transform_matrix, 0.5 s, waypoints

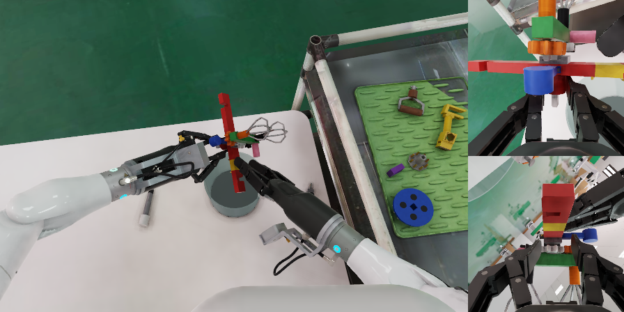R 554 -25 260, 68 68 -27, -31 60 74, 36. L 608 24 243, 52 -72 -46, -84 -34 -43, 24. Camera 235 -3 1037, 40 1 -92, 2 -100 0
right matrix: -0.661 -0.309 0.683 0.554 0.421 0.602 0.679 -0.025 -0.621 0.737 -0.268 0.260; gripper: 0.036
left matrix: -0.150 -0.839 0.523 0.608 -0.610 -0.338 -0.717 0.024 0.778 -0.427 -0.461 0.243; gripper: 0.024

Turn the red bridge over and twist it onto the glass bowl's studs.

right matrix: -0.656 -0.335 0.677 0.534 0.392 0.615 0.684 -0.043 -0.645 0.714 -0.272 0.268; gripper: 0.040
left matrix: -0.158 -0.840 0.520 0.608 -0.619 -0.326 -0.714 0.024 0.769 -0.435 -0.469 0.244; gripper: 0.000
